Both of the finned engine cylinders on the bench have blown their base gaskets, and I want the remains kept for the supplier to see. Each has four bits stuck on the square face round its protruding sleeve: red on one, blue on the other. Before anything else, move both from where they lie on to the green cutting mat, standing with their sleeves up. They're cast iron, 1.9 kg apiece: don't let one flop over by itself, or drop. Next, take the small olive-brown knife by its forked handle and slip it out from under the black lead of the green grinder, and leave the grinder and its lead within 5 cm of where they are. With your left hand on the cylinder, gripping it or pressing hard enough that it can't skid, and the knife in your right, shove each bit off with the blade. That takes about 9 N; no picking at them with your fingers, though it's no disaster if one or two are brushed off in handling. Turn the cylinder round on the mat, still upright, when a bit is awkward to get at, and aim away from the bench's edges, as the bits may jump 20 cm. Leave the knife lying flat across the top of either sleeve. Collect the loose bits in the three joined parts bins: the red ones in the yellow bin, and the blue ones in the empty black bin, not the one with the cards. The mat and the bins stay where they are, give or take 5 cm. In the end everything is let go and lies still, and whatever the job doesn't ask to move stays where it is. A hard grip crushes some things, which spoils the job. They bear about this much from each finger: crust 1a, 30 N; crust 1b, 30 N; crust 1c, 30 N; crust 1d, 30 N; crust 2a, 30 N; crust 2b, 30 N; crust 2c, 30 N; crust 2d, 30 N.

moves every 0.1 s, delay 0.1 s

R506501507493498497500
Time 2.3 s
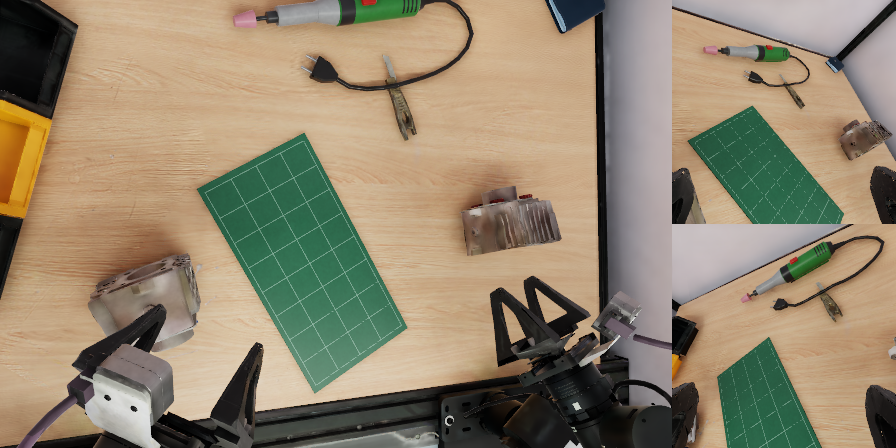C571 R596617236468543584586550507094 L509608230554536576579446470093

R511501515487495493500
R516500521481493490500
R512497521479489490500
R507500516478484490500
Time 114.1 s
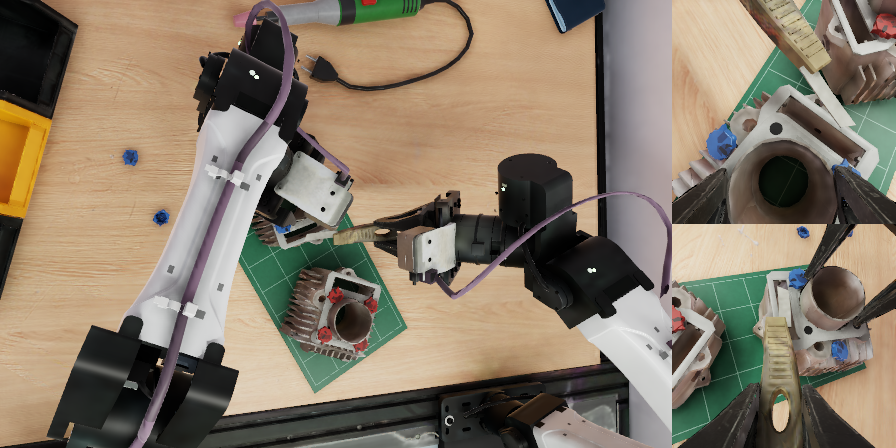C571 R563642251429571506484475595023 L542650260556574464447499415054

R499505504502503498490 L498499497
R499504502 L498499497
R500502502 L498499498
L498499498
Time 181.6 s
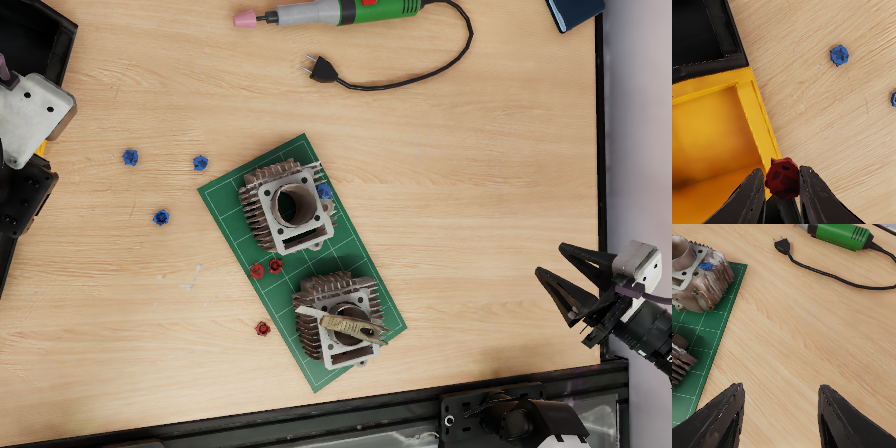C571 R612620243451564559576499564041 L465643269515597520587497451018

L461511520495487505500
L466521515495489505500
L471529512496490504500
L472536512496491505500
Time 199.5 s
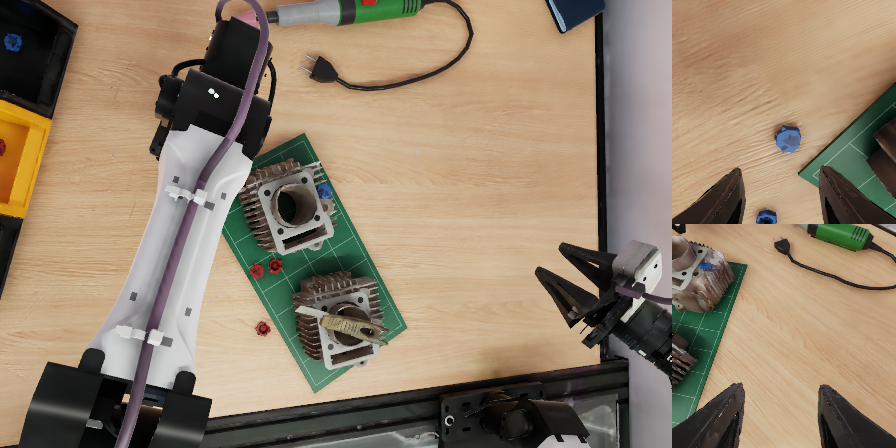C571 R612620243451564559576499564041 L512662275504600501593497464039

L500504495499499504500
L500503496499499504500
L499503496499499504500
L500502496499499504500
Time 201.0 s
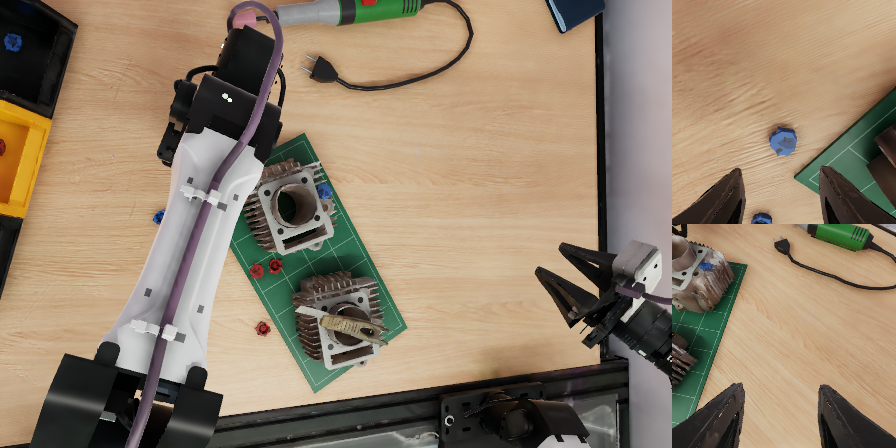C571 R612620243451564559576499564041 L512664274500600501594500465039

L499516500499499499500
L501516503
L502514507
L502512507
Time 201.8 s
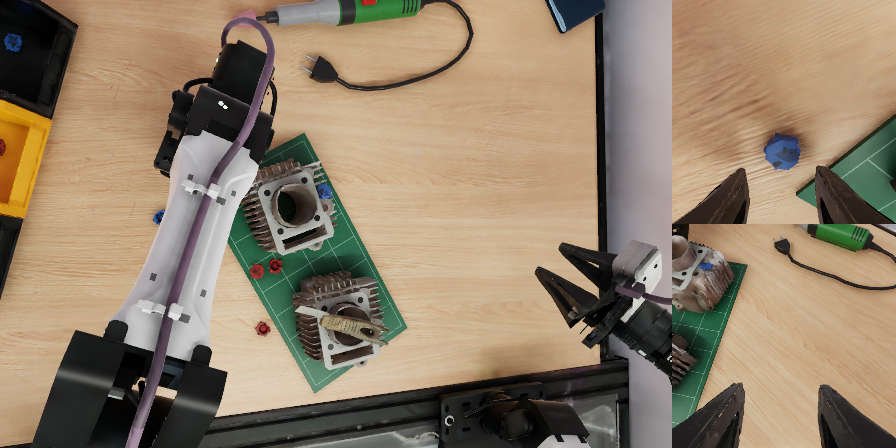C571 R612620243451564559576499564041 L511671272499600498594500465035

L502507507
L502504507
L502502507502499499495
L502502506502500499495
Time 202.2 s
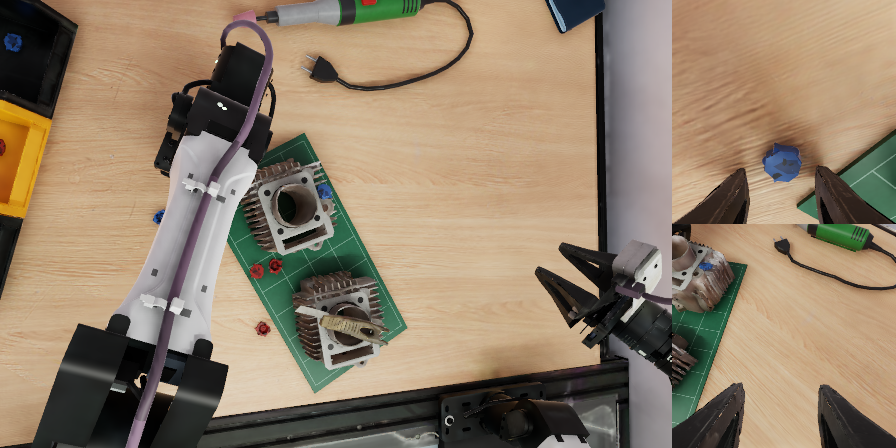C571 R612620243451564559576499564041 L512672272499600498594500465033

L502502506502500499494
L502500506502500499494
L502499505502500499494
L501499504501500499494
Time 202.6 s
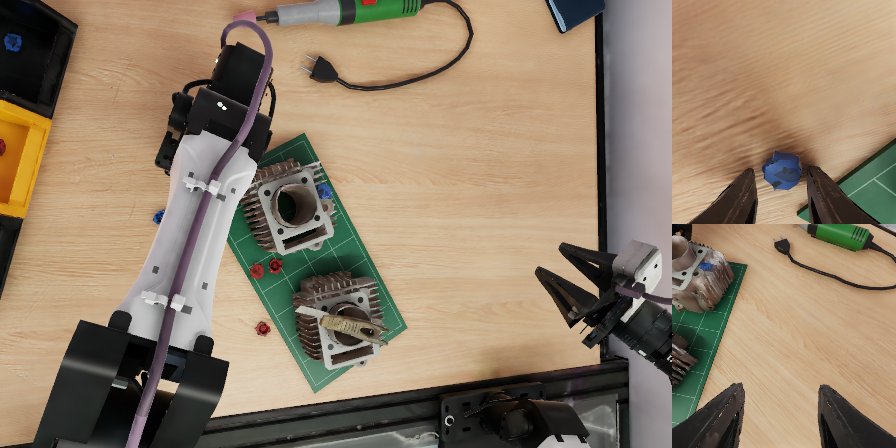C571 R612620243451564559576499564041 L512673273499600499594500465024

L501499503501500499494
L501499502501500499494
L501499502501500500494
L501499501500500500494
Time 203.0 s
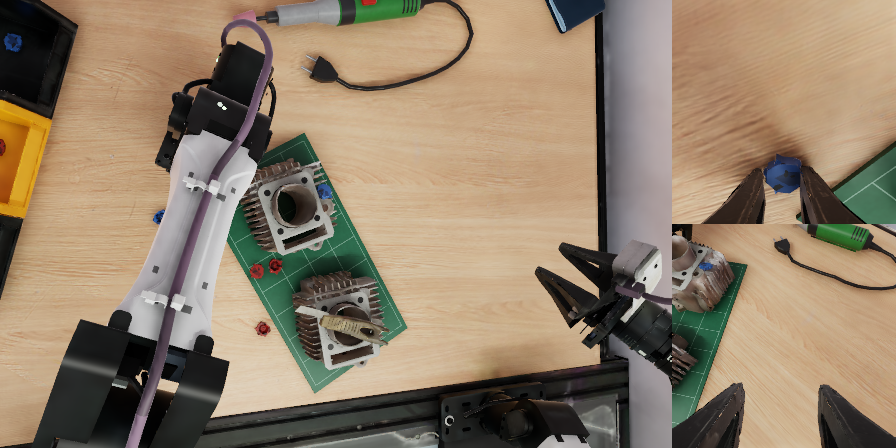C571 R612620243451564559576499564041 L512673273500600499594500465018

L501499501500500500495
L500499501500500500495
L500499501500500500507
hold
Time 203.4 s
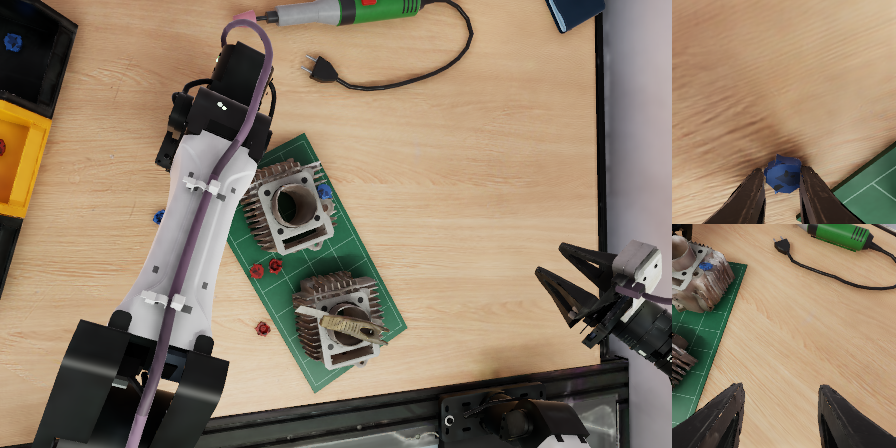C571 R612620243451564559576499564041 L512673273500600499594500465018

hold
hold
hold
hold
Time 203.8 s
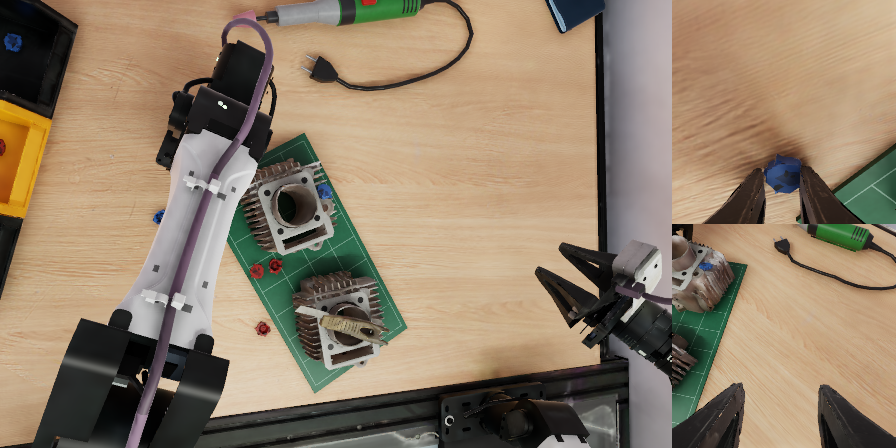C571 R612620243451564559576499564041 L512673273500600500594500465018

hold
L498479501
L496459502501500499500
L482445510503500499500
L467438513505499498500
L452434518507499497500
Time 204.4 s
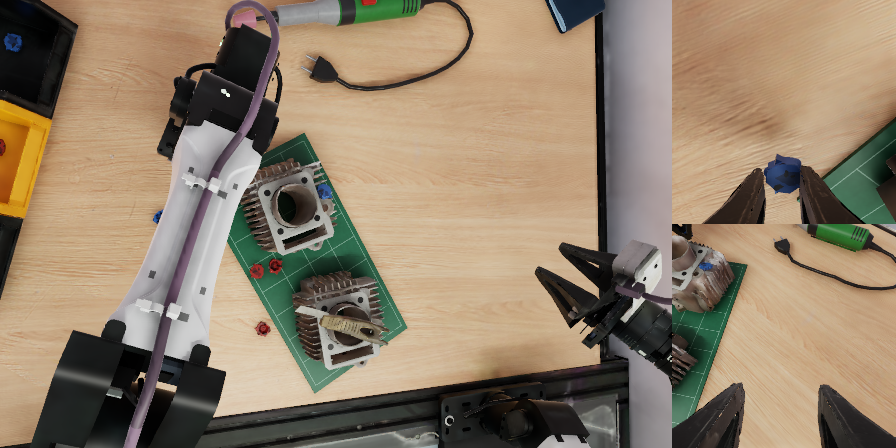C571 R612620243451564559576499564041 L510664277500600502594500465018

L445433521509500496500
L450444520509502496500
L457458516508503497500
L463468513507504497500
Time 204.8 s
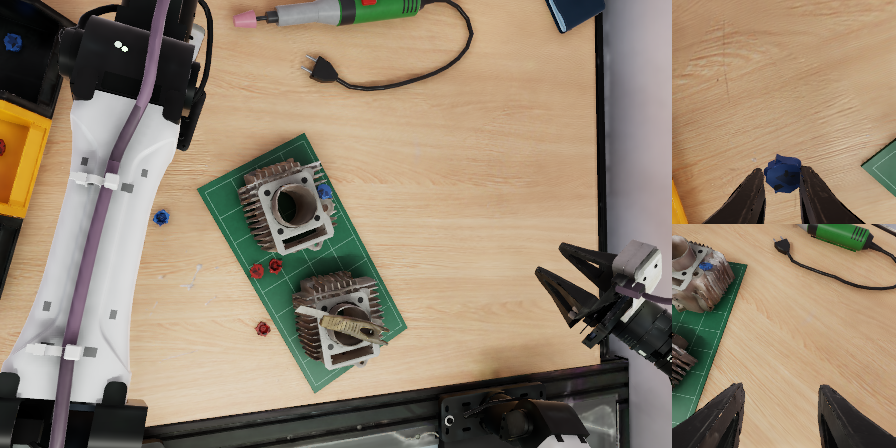C571 R612620243451564559576499564041 L493649286503599511595501469018

L476476507505504497500
L475480511506504497500
L471484515507503496500
L465486519508503496500
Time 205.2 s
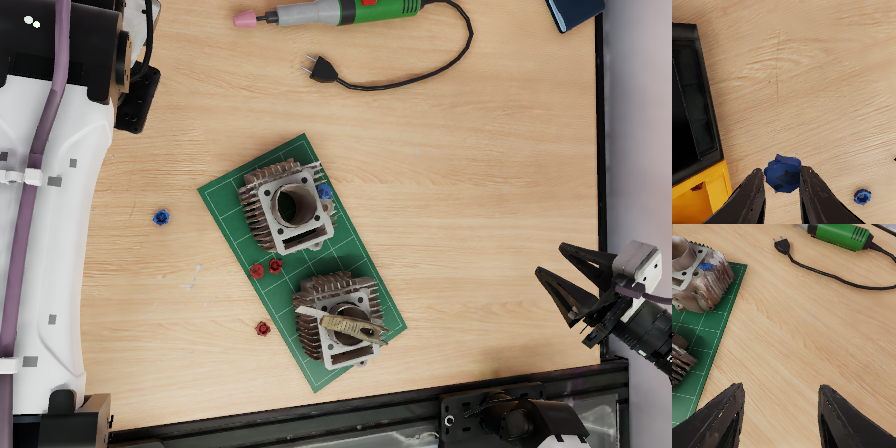C571 R612620243451564559576499564041 L484645289504599514595500468018

L470490516507502496500
L470496518507503497500
L472501521508503496500
L467503526509503496500
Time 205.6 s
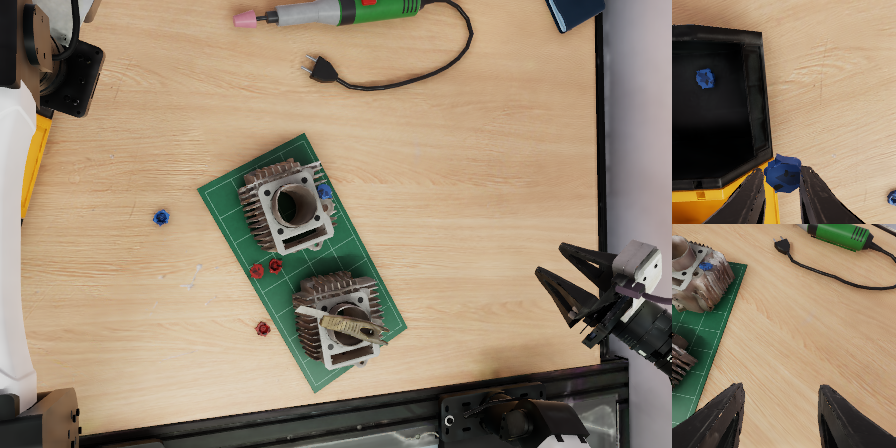C571 R612620243451564559576499564041 L473643293506598519595500469018

L473501523509503496500
L470501525509502497500
L471502526510503497500
L467504529511503496500
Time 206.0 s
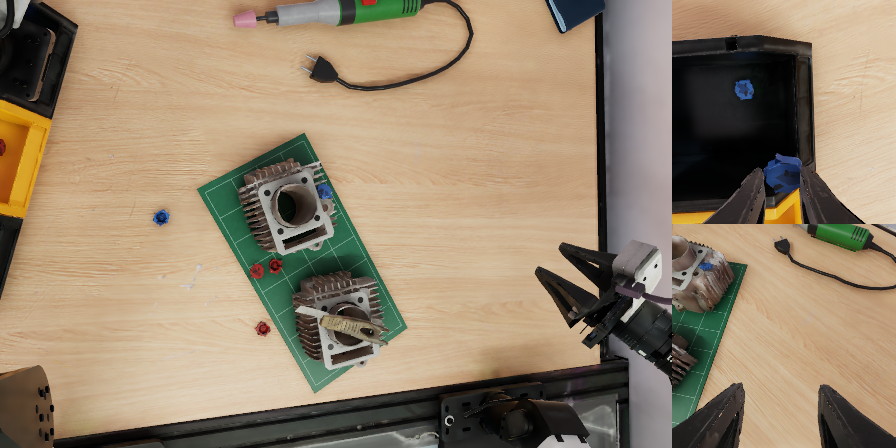C571 R612620243451564559576499564041 L463645298508597524595499470018

L473504523509503497500
L476513520509502497500
L482521519508503497500
L484528519509503497500
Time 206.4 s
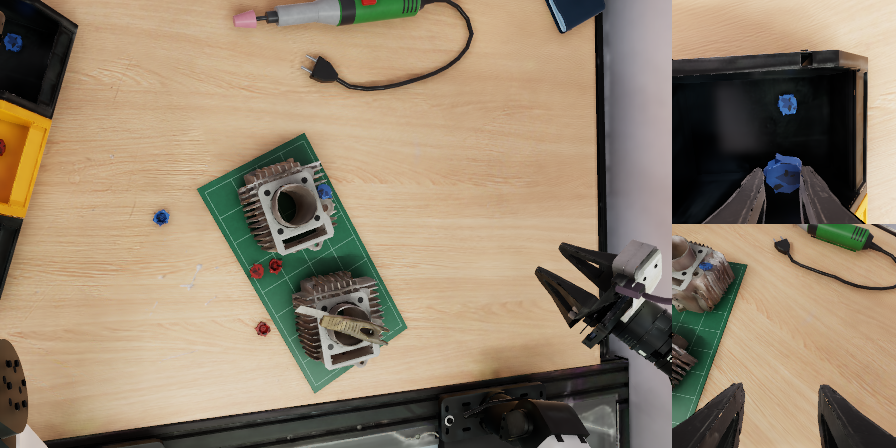C571 R612620243451564559576499564041 L453649303510595530595500470018

L490527514506503497500
L493531507503502498500
L497525506504502498500
L501524505504502499500
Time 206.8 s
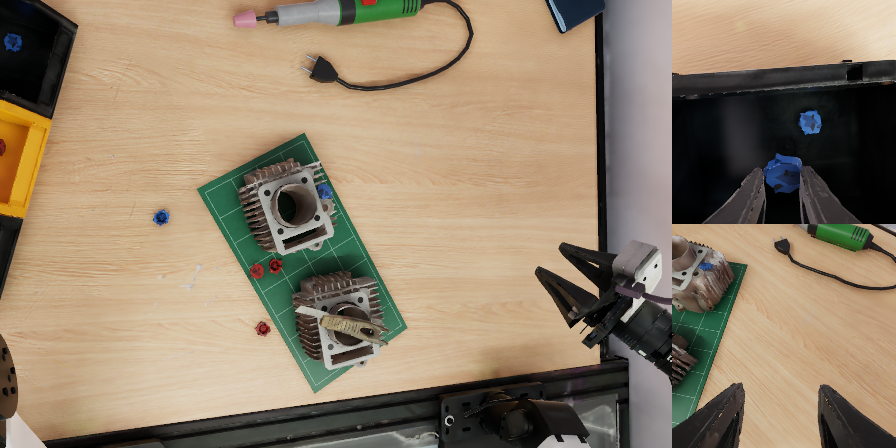C571 R612620243451564559576499564041 L450657305511594532595499469018

L501522504503502499500
L501518504503502499500
L501516504503502499500
L501516502502502498500
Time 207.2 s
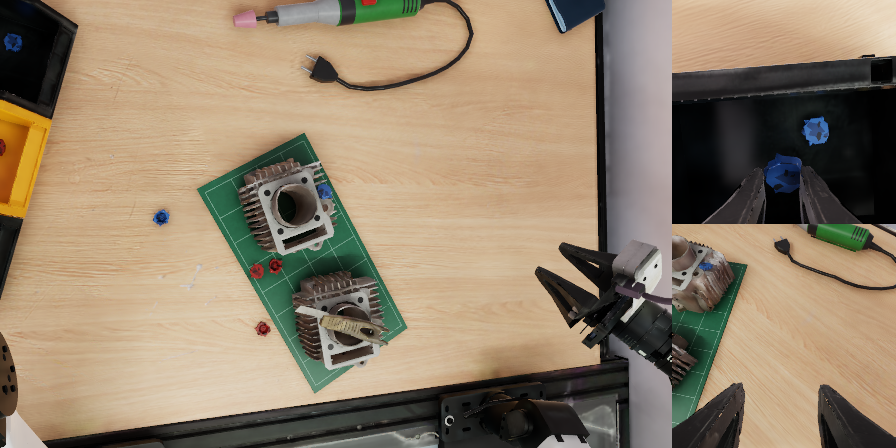C571 R612620243451564559576499564041 L450662306511594534595500469018

L501516501
L501516501
L501516499
L501513499501501499514
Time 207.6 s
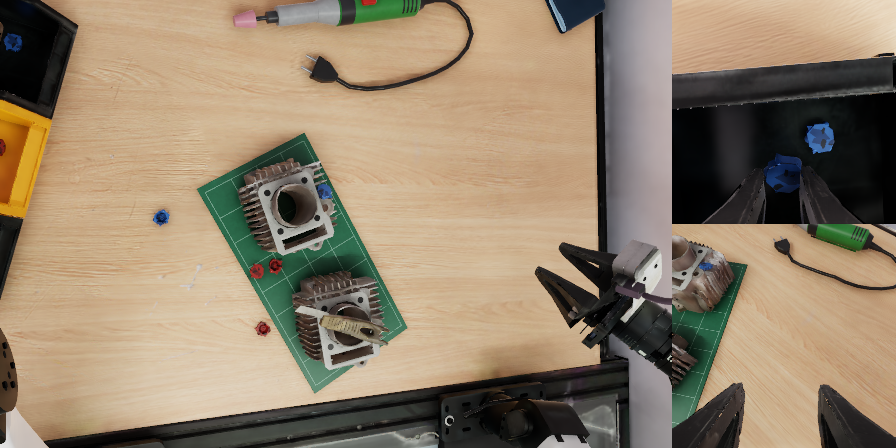C571 R612620243451564559576499564041 L450665306511593534595500469018

L501510499501501499511
L501507500502501499511
L501506500
L501506499
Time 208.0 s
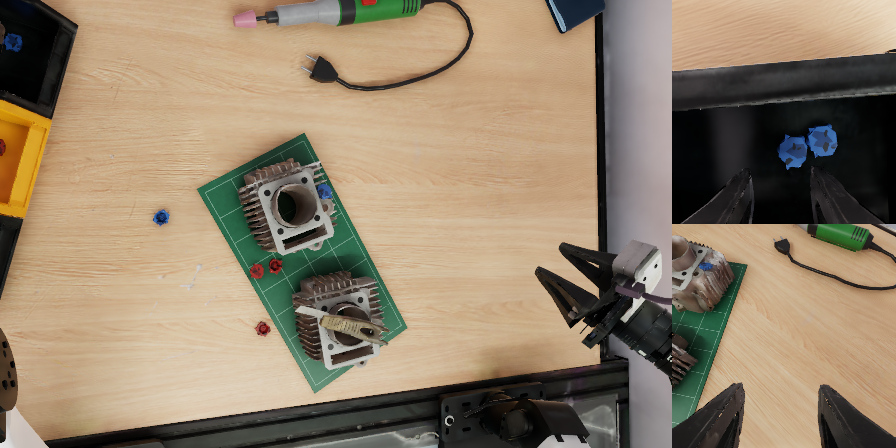C571 R612620243451564559576499564041 L450666306511593534595500469032

L501503499
hold
L500498500
L499497499
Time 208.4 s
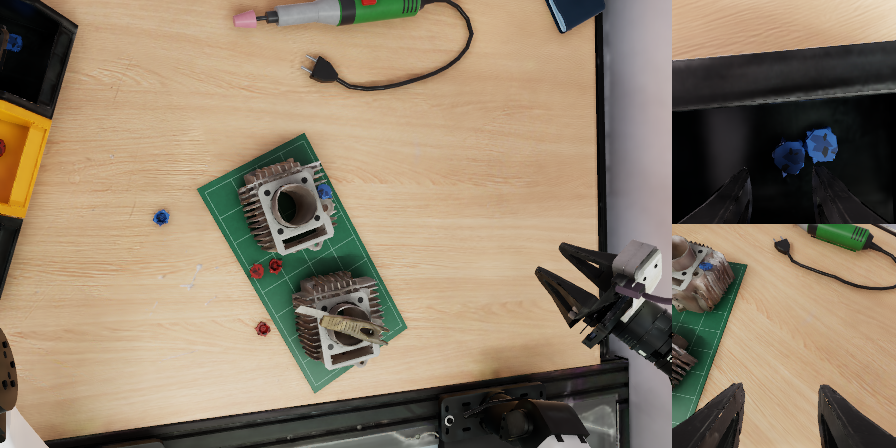C571 R612620243451564559576499564041 L451668307512593535595500468032

L499497499
L499497499
L499497499
L499497499
L499497499
L499497499
L499497499
L499497499
L499478499
L499459499
L501440497
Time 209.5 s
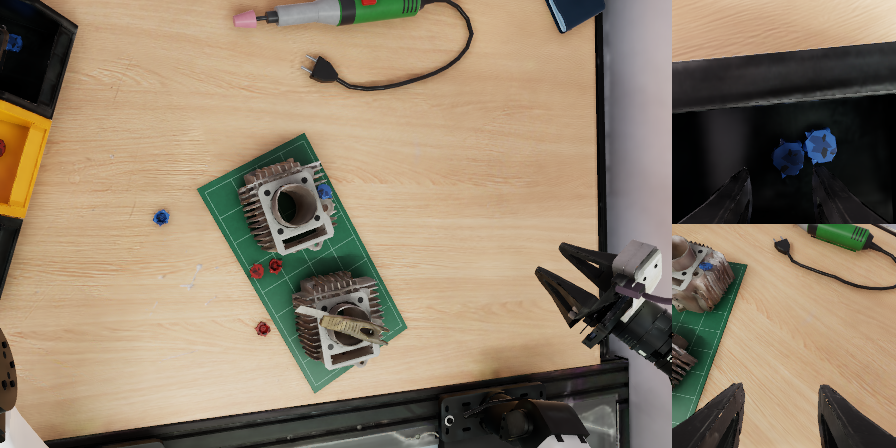C571 R612620243451564559576499564041 L451667306513593533595498468032

L503425498501500501500
L514433487499500501510
L524449477496500502510
L533467466492500502506
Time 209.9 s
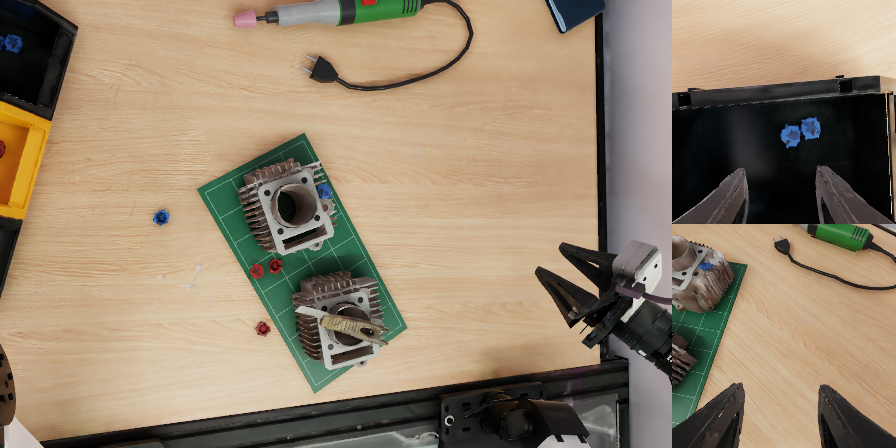C571 R612620243451564559576499564041 L451647304512593535595500468041

L528483474493500502500
L532495472492499502500
L532501471492498503500
L534502465491498503500
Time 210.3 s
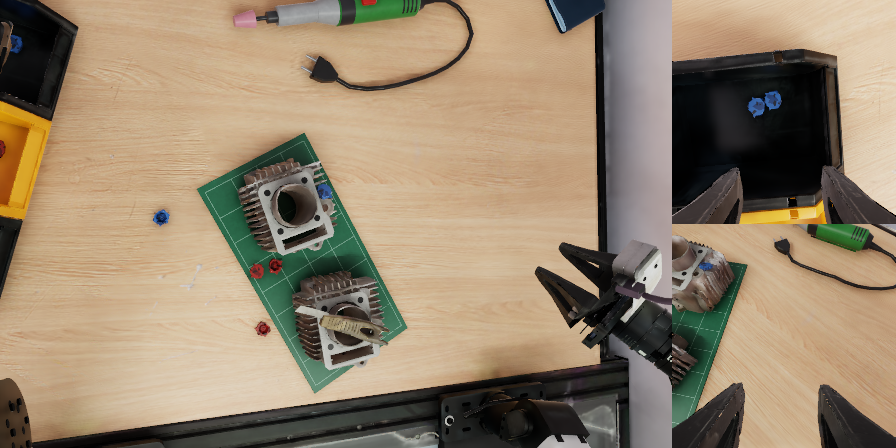C571 R612620243451564559576499564041 L459644295512595528595498467041

L529496477495498503500
L529493478496498504500
L528496475495497504500
L532500468493497504500
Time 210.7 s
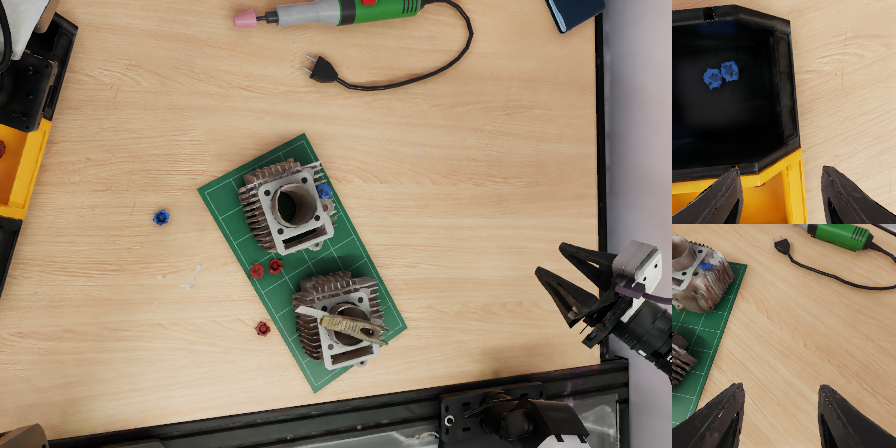C571 R612620243451564559576499564041 L467643287510597523595498467041

L527500475494498504500
L527498475495497504500
L528499473494497504500
L532501466492497504500
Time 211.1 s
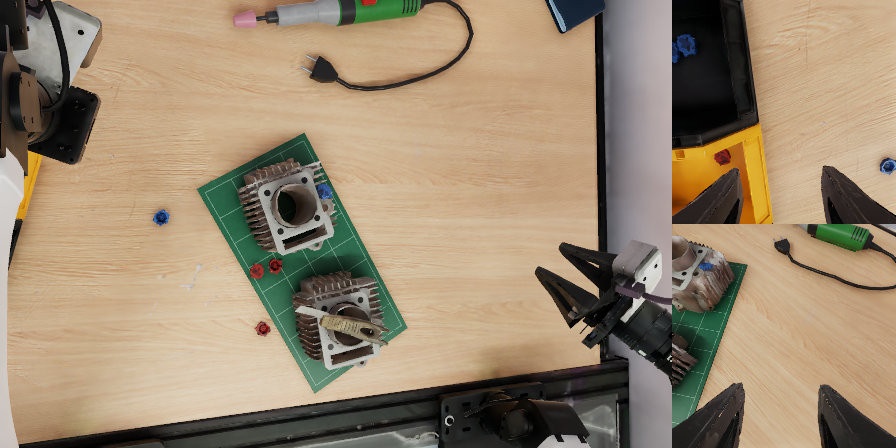C571 R612620243451564559576499564041 L476643279508598517595498468041

L527499474494498504500
L526502473494497504500
L525506471494496504500
L530509465492496505500
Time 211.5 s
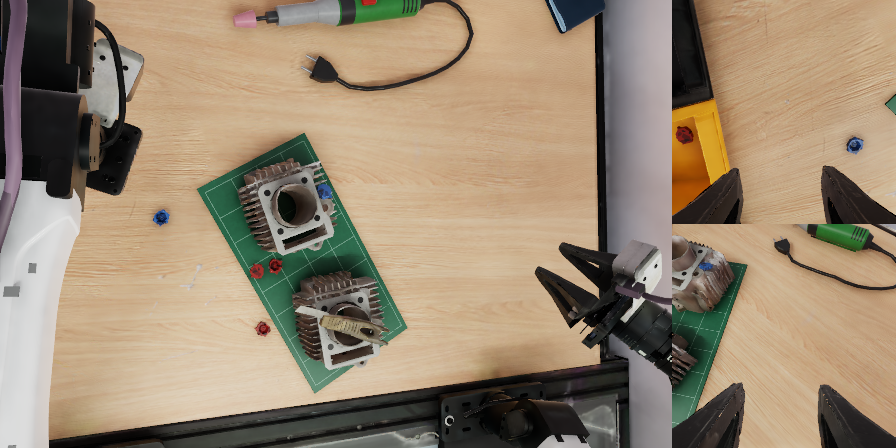C571 R612620243451564559576499564041 L484643271506599511595498468041

L525506474494497504500
L523513478496497504500
L518523479496497504500
L520530477495497504500
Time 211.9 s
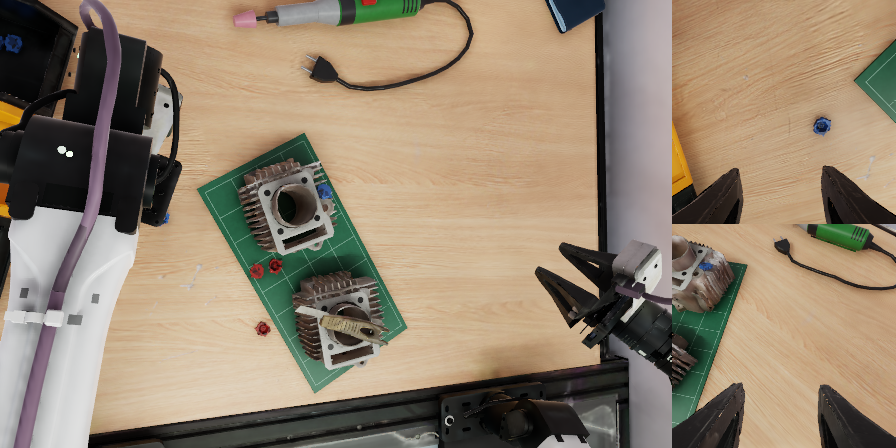C571 R612620243451564559576499564041 L491647262504600504595497469041

L519523486498498504500
L517521494501498503500
L512519498502498503500
L510520498502498502500
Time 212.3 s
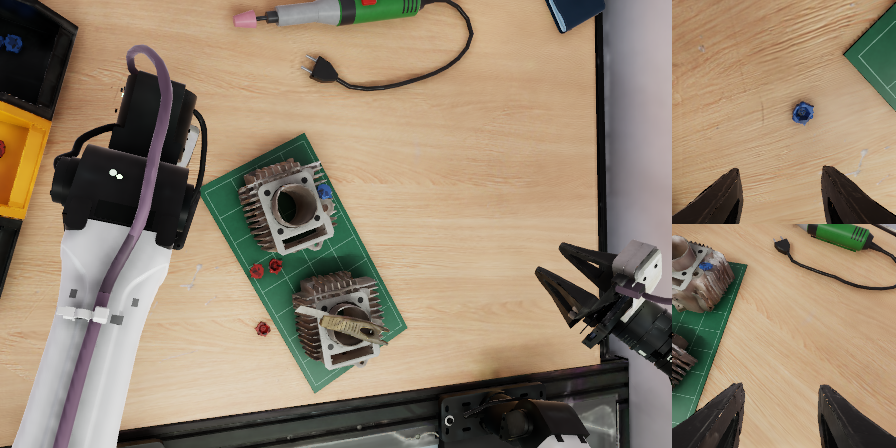C571 R612620243451564559576499564041 L496654256503600499595497470041

L510517499502498502500
L510515501502499502500
L509513501502499502500
L509512501
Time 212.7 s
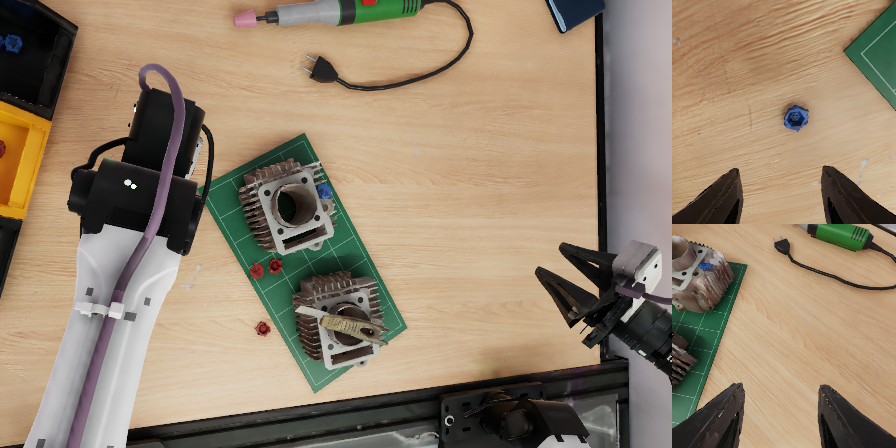C571 R612620243451564559576499564041 L497658255503600500595497470041

L508513499
L507513499500499503500
L507513499
L506511500
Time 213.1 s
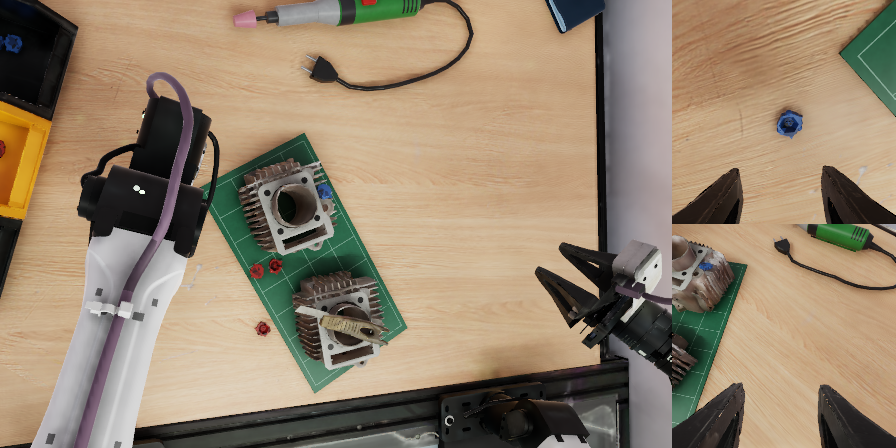C571 R612620243451564559576499564041 L498660255503600500596497471041

L505511500
L504509500499500503500
L504509500499500503500
L504509499499500503500
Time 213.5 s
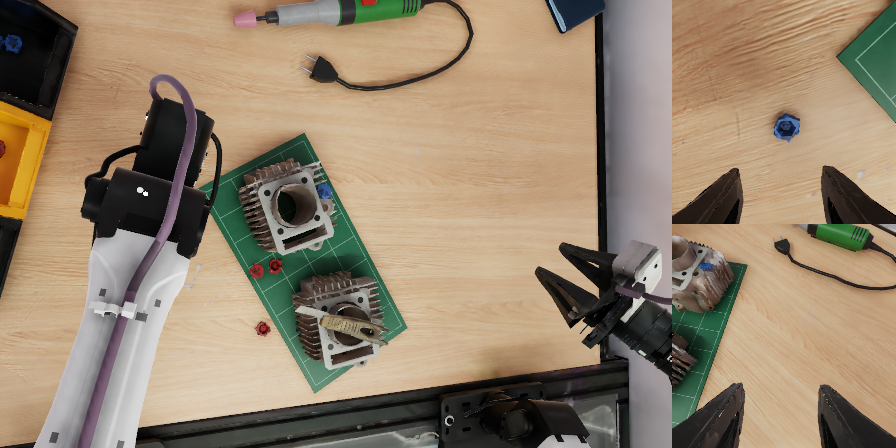C571 R612620243451564559576499564041 L499660255503600501596497471041

L504509499499500503500
L503509499
L501507499
L499504500
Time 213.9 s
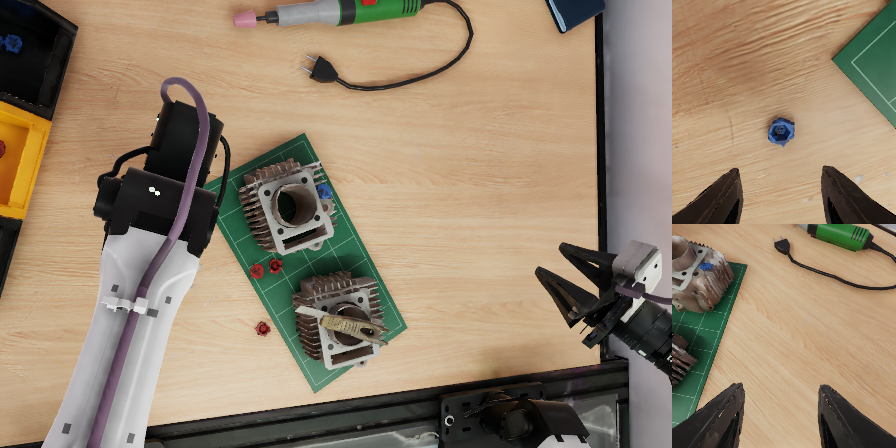C571 R612620243451564559576499564041 L500662255501600500596499471041

hold
hold
hold
hold
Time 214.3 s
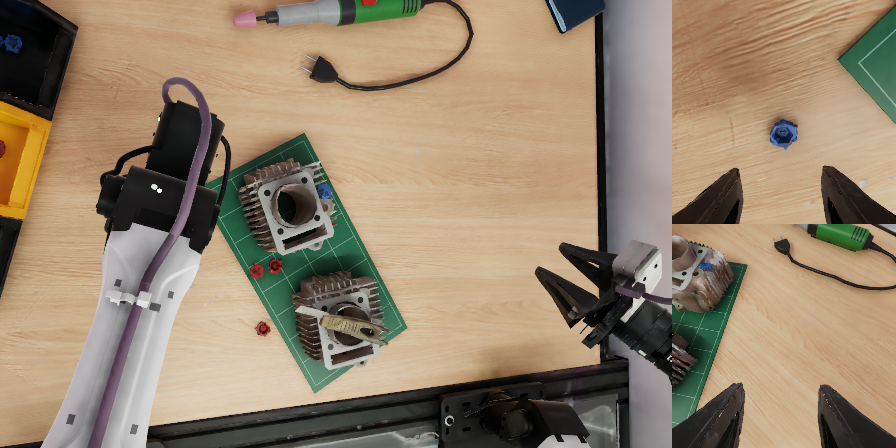C571 R612620243451564559576499564041 L500663255500600500596500471041

L500507500
L500514501
L500518501
L500518502
L501514503
L501510504
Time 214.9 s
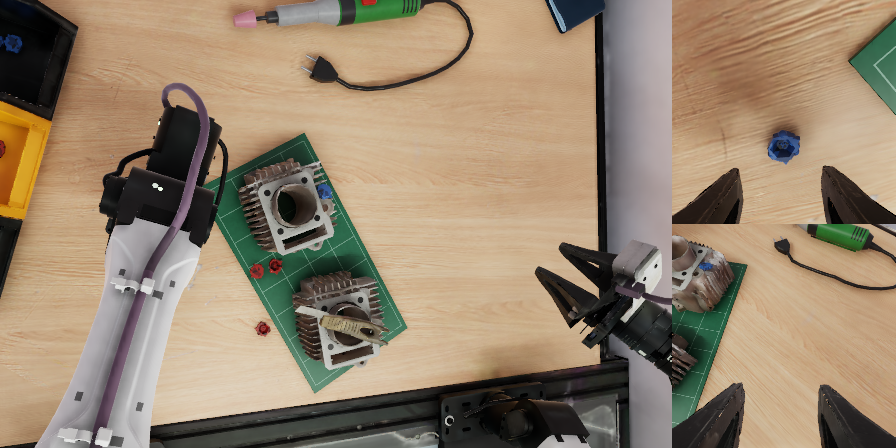C571 R612620243451564559576499564041 L499668254500600498596500471041

L501508503502500499495
L501509503501500500495
L500510502501500500495
L500509502
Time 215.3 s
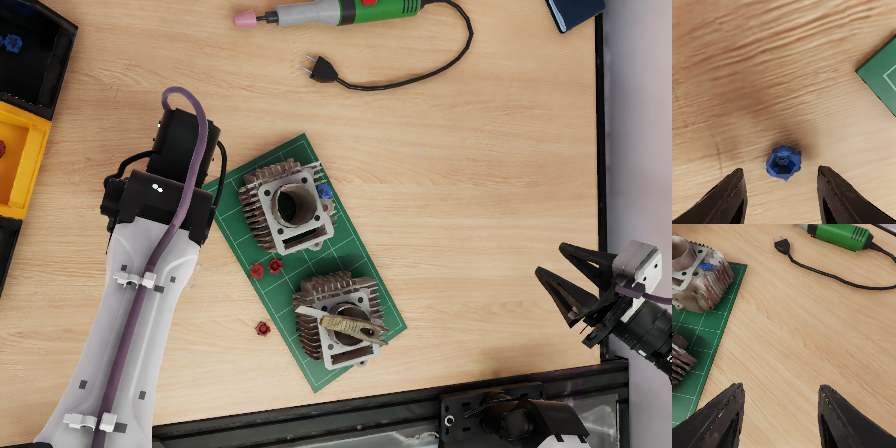C571 R612620243451564559576499564041 L500671255500600500596500471037

L500506501
L501503501
L501501501501501500495
L500501500500501500495
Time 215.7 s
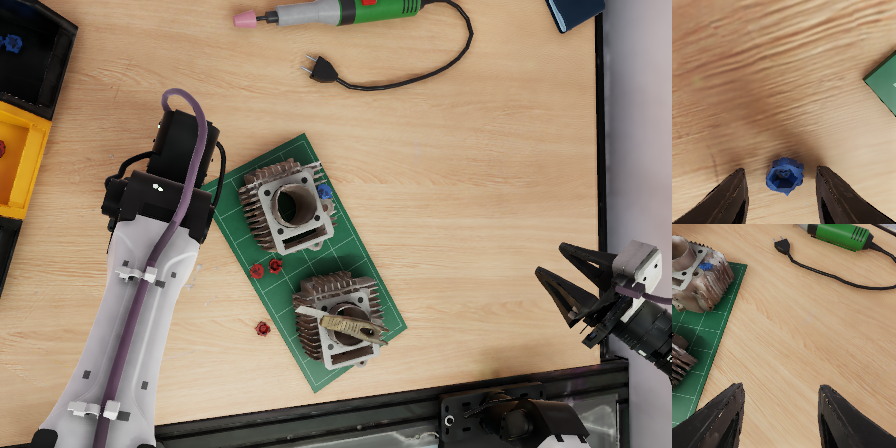C571 R612620243451564559576499564041 L500672255500600500596500471034

L500501500500501500494
L500500500500500500494
L500500500500500500494
L500500500500500500494
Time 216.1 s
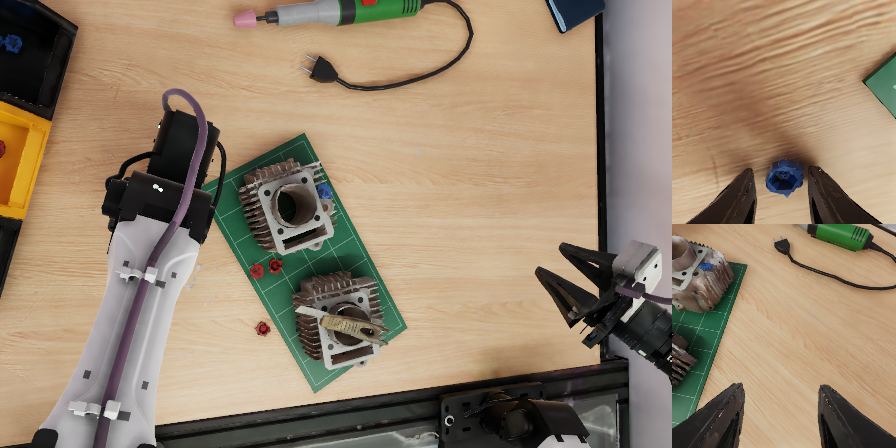C571 R612620243451564559576499564041 L500672255500600500596500471025

L500501500500500500494
L500500500500500500494
L500500500500500500494
L500500499500500500494
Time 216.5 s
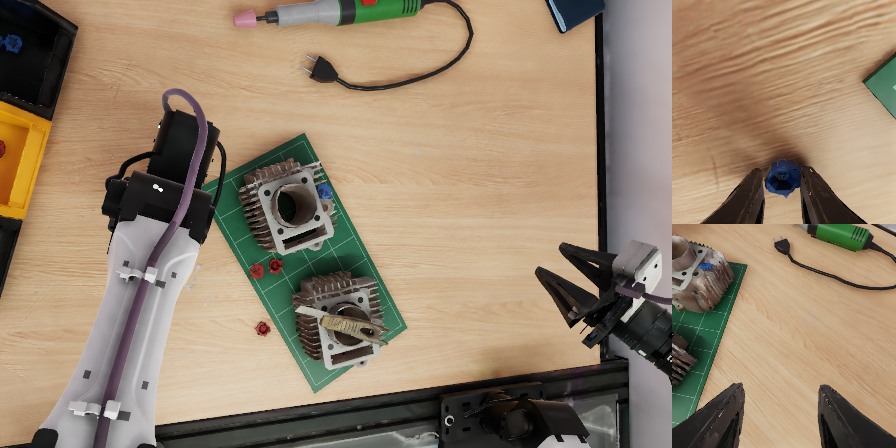C571 R612620243451564559576499564041 L500672255500600500596500471019

L500500500500500500495
L500500500500500500495
L500500499500500500507
hold
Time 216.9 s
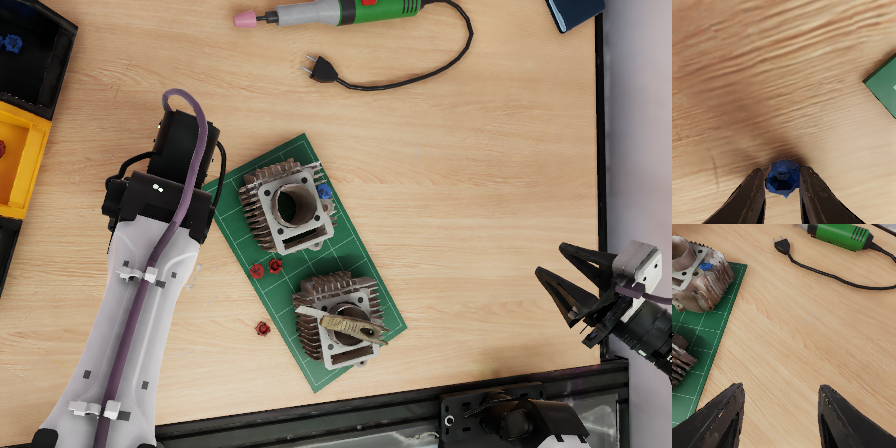C571 R612620243451564559576499564041 L500672255500600500596500471018

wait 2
L499482501
L497463503
L487448515503500499500
L477434528506500497500
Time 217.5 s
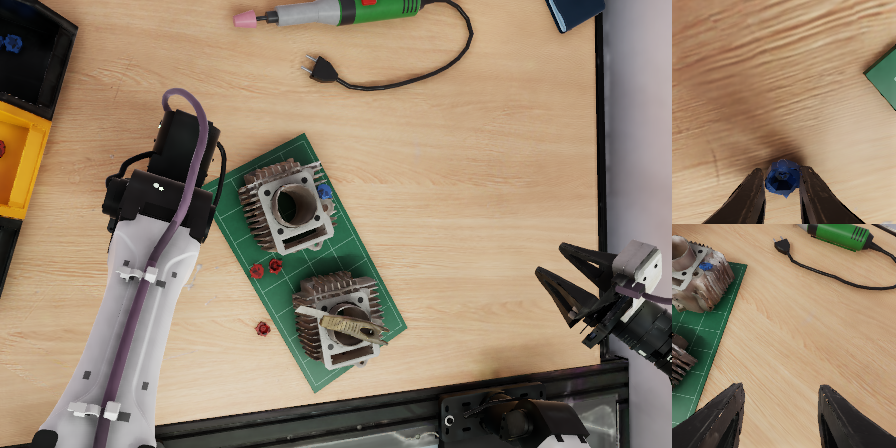C571 R612620243451564559576499564041 L500669255499600498596500471018

L467431539509501496500
L458434540509500497500
L460448534507502497500
L465459529506503497500
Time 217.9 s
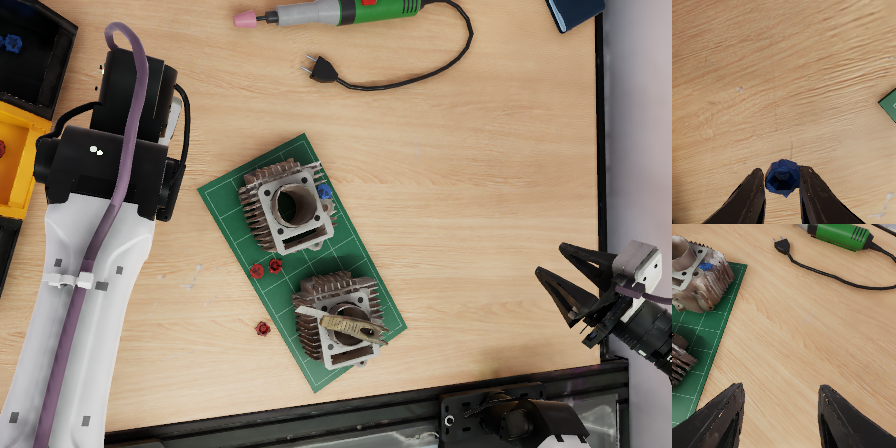C571 R612620243451564559576499564041 L488652269501600510596501474018

L469469527505504497500
L469479529504504497500
L469484532505503496500
L468487534506503496500
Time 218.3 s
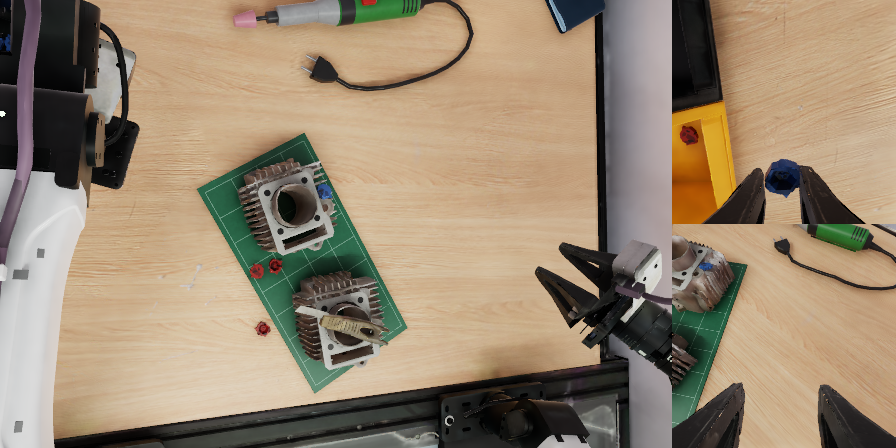C571 R612620243451564559576499564041 L478646277502599514596502473018

L467488535507503495500
L468489536508503495500
L468490537508503495500
L468493537509503496500
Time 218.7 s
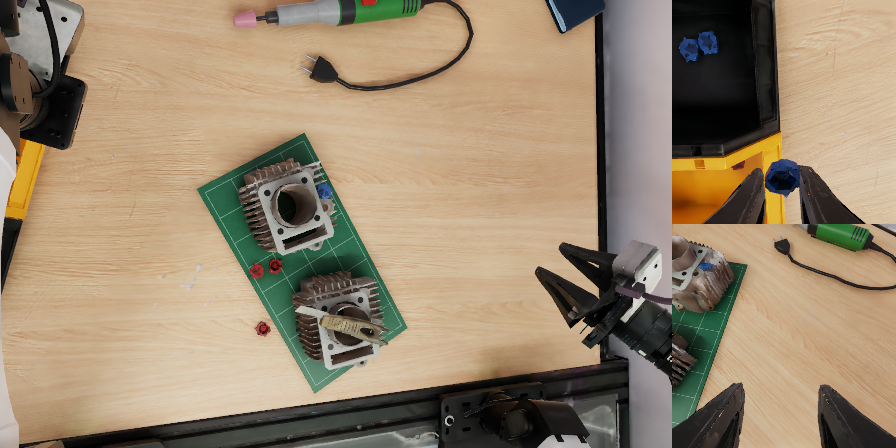C571 R612620243451564559576499564041 L467646287505598519596501473018

L468494538509503496500
L467495538510503496500
L466495540511503495500
L466496540511502495500
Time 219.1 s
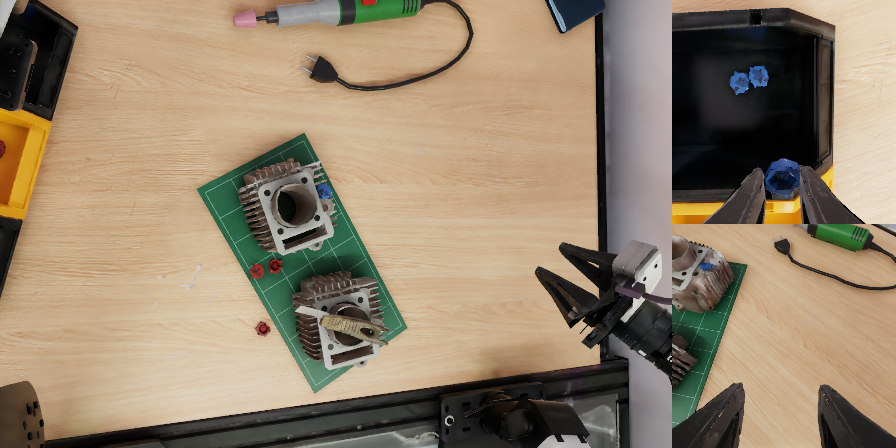C571 R612620243451564559576499564041 L459648295506597523596500472018

L467497541511502496500
L472507535510502496500
L478517527509503496500
L483522520508503496500
